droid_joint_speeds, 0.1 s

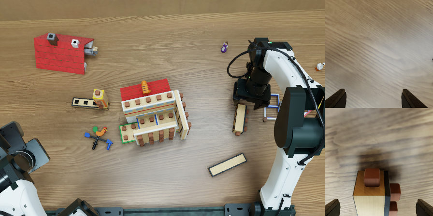R joints -1 123 91 -71 -4 12, 346 -253 46, -24 6 -97, -25 -97 0, 65. L joints 40 55 50 -61 4 7, 174 381 172, 36 21 -91, 52 -86 1, 46. Camera 34 36 906, 34 -1 -94, -3 -100 0

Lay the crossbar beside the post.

[0.00, 0.01, -0.11, 0.10, 0.00, 0.00, 0.29, 0.00, 0.00, 0.00, 0.00, 0.00, 0.00, 0.49]
